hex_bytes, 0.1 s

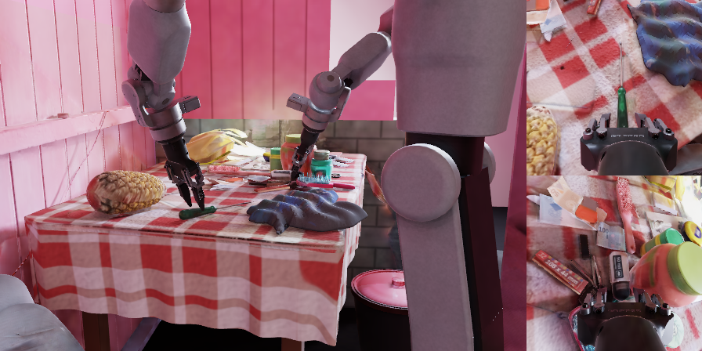R 100 288 1441, -23 83 51, 42 -39 82, 49. L -157 297 1089, 25 93 25, 70 1 -71, 47. Camera 329, 0 21 98, 100 0 0

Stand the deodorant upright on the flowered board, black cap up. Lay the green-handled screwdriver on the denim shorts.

7FA80083280080080088680180482E8008008008C7
